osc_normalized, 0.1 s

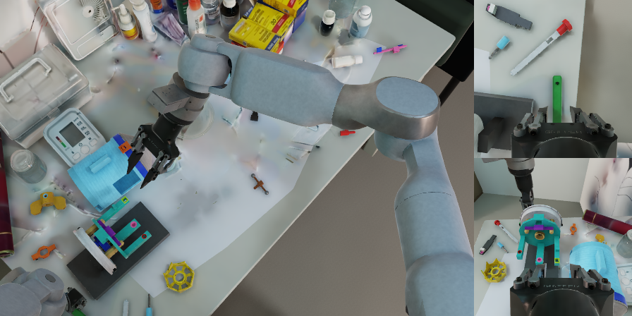R 547 -32 171, -9 69 -72, 99 13 0, 40. L 420 227 37, 4 1 -100, -25 97 0, 38. Camera 126 24 1280, 28 -21 -94, -59 -81 0

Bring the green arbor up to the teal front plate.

[0.000, 0.000, 0.000, 0.000, 0.000, 0.000, 0.21, 0.007, 0.000, -0.018, 0.000, 0.000, 0.000, 0.24]
